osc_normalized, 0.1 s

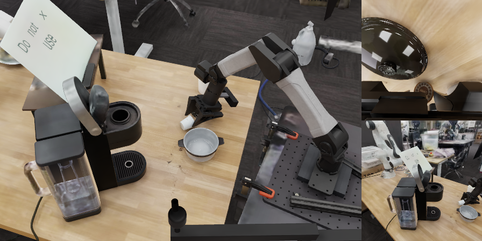R 501 -55 32, 23 28 -93, -80 60 -2, 61. Camera 79 785 1050, 33 -59 -74, -87 -48 0

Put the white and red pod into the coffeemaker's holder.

[-0.002, 0.001, -0.001, 0.004, 0.003, 0.000, -0.64]
